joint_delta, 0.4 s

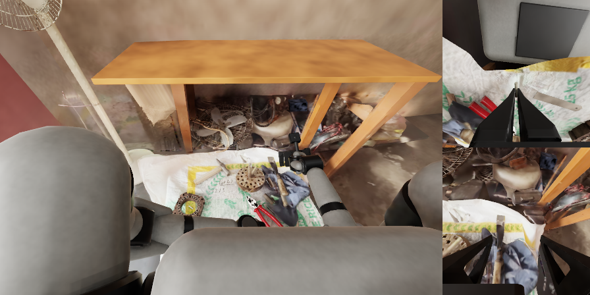R joints 5 14 1 -98 1 41 -1, 598 -277 151, 75 -11 -66, 1 -98 18, 89. L joints -18 19 -86 -92 -77 -1 -67, 229 -85 44, 0 -4 -100, -10 99 -4, 4. Torso joints 360. Base. Camera 62 60 761, 70 -1 -72, -1 -100 0

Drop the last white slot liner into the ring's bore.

L464644557418573557527496 B500500500
